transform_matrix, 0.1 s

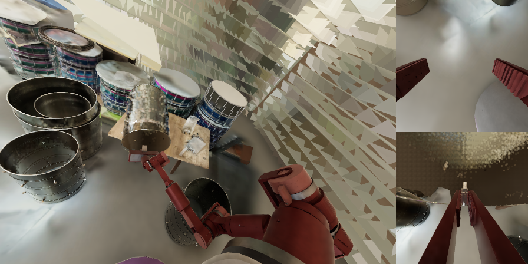R 695 -383 58, 65 -34 -68, -46 -89 1, 9. L 375 380 -107, 35 -3 -94, -1 -100 3, 92. Base. Head -48 55. Camera 280 -36 854, 32 -70 -63, -61 -67 43
right matrix: 0.603 -0.460 0.652 0.695 -0.308 -0.888 -0.342 -0.383 0.736 0.006 -0.677 0.058; gripper: 0.009
left matrix: 0.937 -0.011 0.350 0.375 0.000 -1.000 -0.030 0.380 0.350 0.028 -0.936 -0.107; gripper: 0.092
base: 0.000 0.000 0.000
head: -0.837 0.959

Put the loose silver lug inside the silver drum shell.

right matrix: 0.604 -0.458 0.652 0.741 -0.304 -0.889 -0.343 -0.412 0.737 0.009 -0.676 0.041; gripper: 0.000
left matrix: 0.937 -0.011 0.350 0.376 0.000 -1.000 -0.029 0.380 0.351 0.027 -0.936 -0.107
head: -0.834 0.959
